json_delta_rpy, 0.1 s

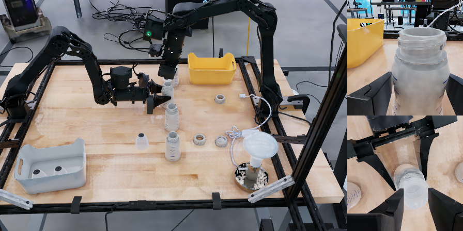R 67 -86 148, 13 17 -98, 98 -18 10, 22. L 70 -84 59, 12 -99 -10, -99 -12 1, 46. Camera -873 -73 813, 74 -3 -68, -3 -100 1

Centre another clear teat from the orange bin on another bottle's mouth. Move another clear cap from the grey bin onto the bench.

{"right": {"position": {"x": -0.4, "y": -0.1, "z": -2.6}, "grip": 0.15}, "left": {"grip": 0.01}}
